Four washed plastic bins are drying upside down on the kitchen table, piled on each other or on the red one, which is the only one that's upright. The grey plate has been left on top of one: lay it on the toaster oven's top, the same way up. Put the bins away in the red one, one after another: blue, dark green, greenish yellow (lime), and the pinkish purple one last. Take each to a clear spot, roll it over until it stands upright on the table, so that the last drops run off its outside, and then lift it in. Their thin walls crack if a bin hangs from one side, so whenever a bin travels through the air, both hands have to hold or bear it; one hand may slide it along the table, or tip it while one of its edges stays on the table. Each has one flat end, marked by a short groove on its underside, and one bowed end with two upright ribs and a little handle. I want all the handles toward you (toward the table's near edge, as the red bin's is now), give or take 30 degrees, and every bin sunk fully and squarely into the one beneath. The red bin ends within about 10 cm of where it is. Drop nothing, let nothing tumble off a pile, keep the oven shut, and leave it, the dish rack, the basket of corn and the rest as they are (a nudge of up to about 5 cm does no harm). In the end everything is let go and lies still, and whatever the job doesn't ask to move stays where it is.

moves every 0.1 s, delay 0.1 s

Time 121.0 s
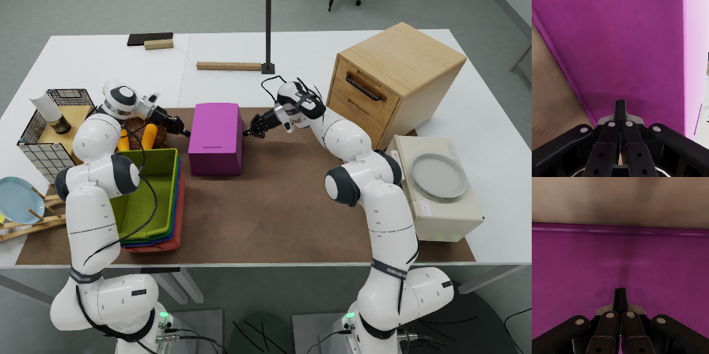C556 R480749476417555489512498401001e572681374 L424749475579557480552419474000e386684373

R488500506499501501500 L511498504500498498500
R477497502499500503500 L523495504500498495500
R465494499498500505500 L536492503499499493500
R465487498499500506500 L538485502500499491500
R463480497499500507500 L543477501500499488500
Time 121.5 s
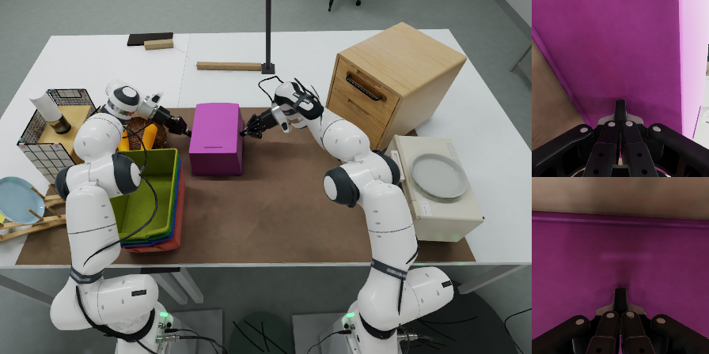C556 R477748475417555489512499401001e571681373 L427749475579557480552419475000e387682373

R467470493502499507500 L547468496502500487500
R471461488503498507500 L550458493505500486500
R476450479507495507500 L555448486509502486500
R481445469510494506500 L559441480513503487500
R485442458514492505500 L563437472517505487500
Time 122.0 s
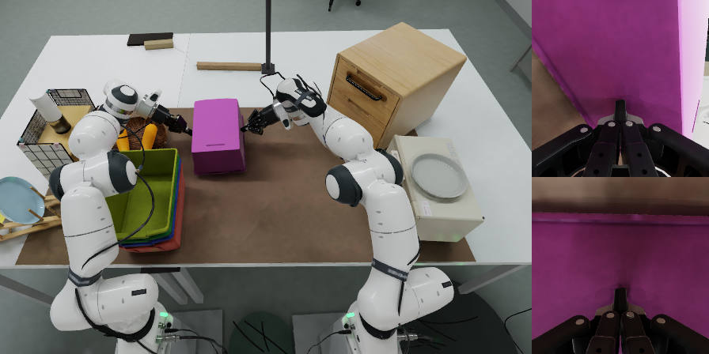C556 R479742477417555492512505401001e573676371 L428743473581556482550418471000e387675369

R488442449517491504500 L566436466521506488500
R492444439522489503500 L568438458525508488500
R494446432525488502500 L570440453528509489500
R496449424528487501500 L572445446532510490500
R497452419530486501500 L573448443534511491500
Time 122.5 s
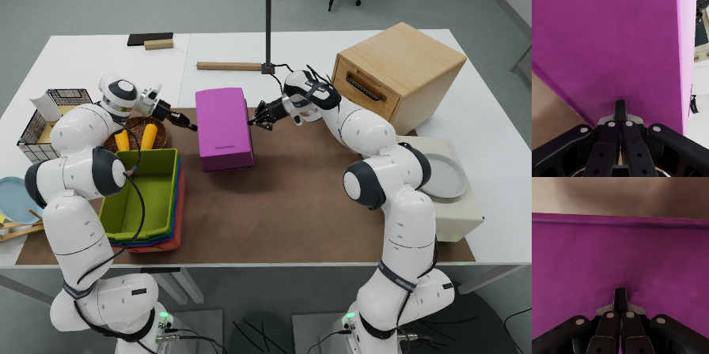C556 R489723466418558502523536409001e580654355 L439724460582556490541430442000e392652351

R497456415531485501500 L573454438536511492500
R497460413532485501500 L573458435537511493500
R496465411533484501500 L572465432538510495500
R495469411534484501500 L571470430538510496500
R493473411533484501500 L570476428538510498500
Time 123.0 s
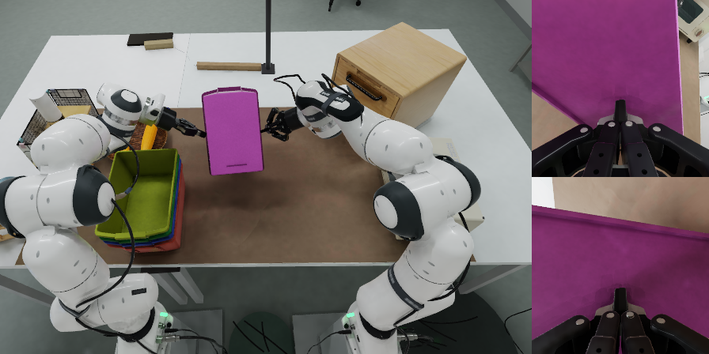C556 R501715447421560515537565434001e587637330 L450714442582557502531459414000e400636327

R492476412533484500500 L570480427537510499500
R491479415532484500500 L568485427535509501500
R489481417531483501500 L567488428534508501500
R485483421529484502500 L564492429532507502500
R482484425528484502500 L561494431530507503500
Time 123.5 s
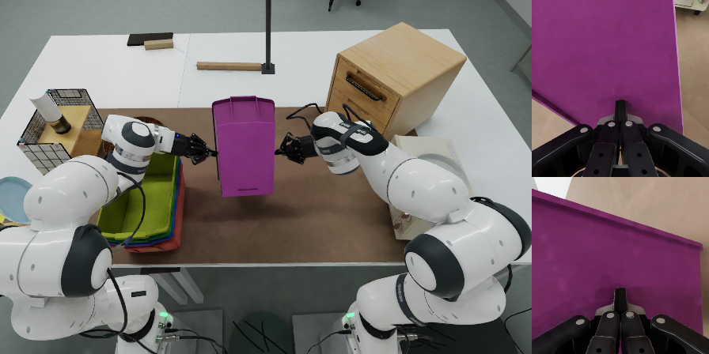C556 R514716422423557528551582472000e593631301 L463713418579558520524501403000e409631294

R478486430526485503500e524508441 L558496434527506504500
R475486435524485504500e525511448 L556496437525505504500
R471486441521486505500 L553497442522505503500
R469485447518486506500 L552497446519505502500
R465483455515488507500 L549498453515505502500
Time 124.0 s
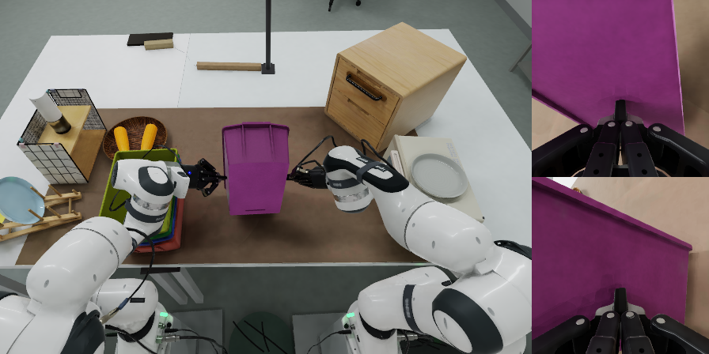C556 R522724402424554536559581503000e599633282 L471720398572559538521533408000e412638266

R462482461513490507500 L547498459512505502500
R459481469510491508500 L544496466508505501500
R457480474508492508500 L544494472506504501500
R457476481506493508500 L544490478504504500500
R457475486504494508500 L545487482502503500500
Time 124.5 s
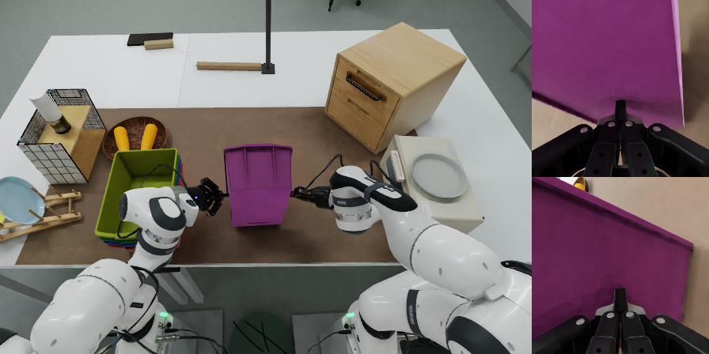C556 R523731391423551539560579515000e603636274 L472728388564561547519546413000e410646252

R464475492503495507500 L539487486500503498500e492499501
R470477497502496506500 L534487490499502497500e493497503
R481479503502499505500 L523490494499501498500
R492483508502502503500 L513493498499499499500
R506484511502503502500 L498494501500498500500
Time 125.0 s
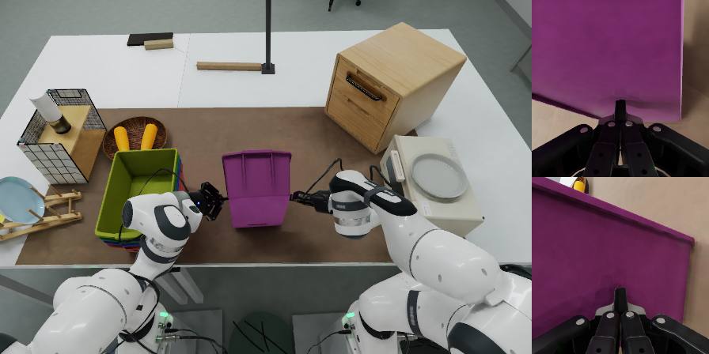C556 R523732388424551540560578517001e603636272 L471730386560563549519549415000e409647249

R520486514502505502500 L485496503500497500500
R516485514502504502500 L488494502
R508483512502502503500e506502497 L497492501
R498482510502500503500e505501500 L508490500
R493482509502500504500 L514489500
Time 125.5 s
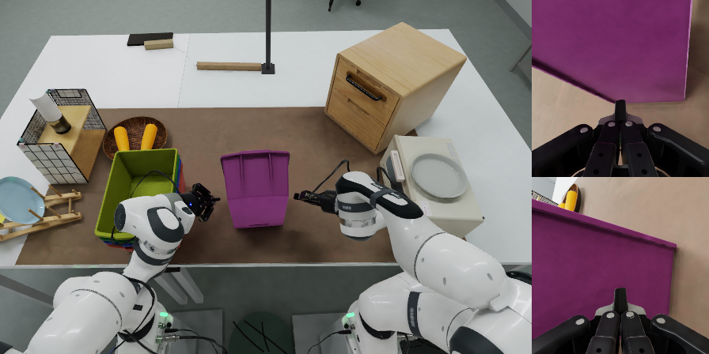C556 R530733390426552544562577514001e604637270 L463732386556564552521550416000e408649247

R491483508501499503500 L516489500
R490483508501499503500 L517489500
R490484508501499503500 L516490500
R492487506 L513492500
R494493504 L509496500
